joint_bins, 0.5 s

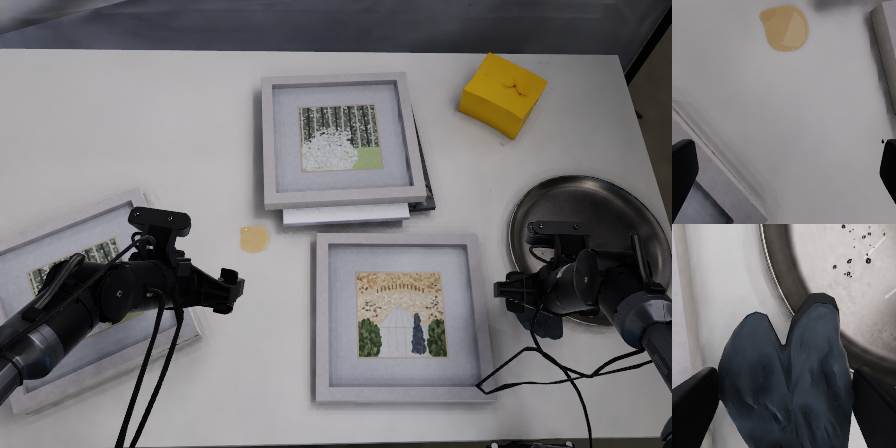R joints 0 81 -35 -2 38 0, 239 -337 67, 20 -3 -98, -10 -100 1, 73. L joints -27 80 -41 -18 31 5, 267 141 114, 34 -32 -88, -30 -93 22, 100. Camera 1 3 860, 42 -6 -91, -5 -100 4

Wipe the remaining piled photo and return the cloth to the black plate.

94 169 81 136 134 96 157 128 128 128 128 128 128 255
